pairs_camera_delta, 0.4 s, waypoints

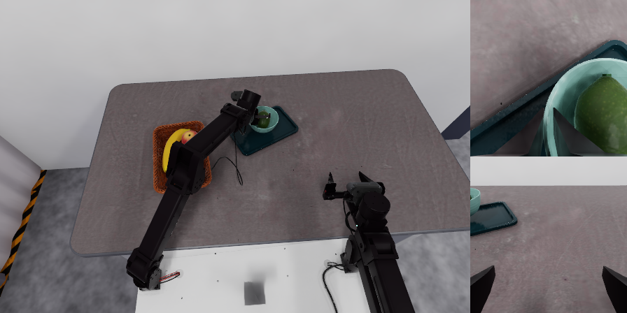R 349 61 829, -1 -67 74, 100 -2 -1, 92. L 57 -156 1039, 18 -16 97, 98 1 -18, 8. Camera 862, -2 -54 -84

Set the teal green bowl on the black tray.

R: position x=+0 y=+0 z=+0 | L: position x=+0 y=+2 z=+2 rotation rx=-0.3 ry=+0.2 rz=-0.2 grip=-8
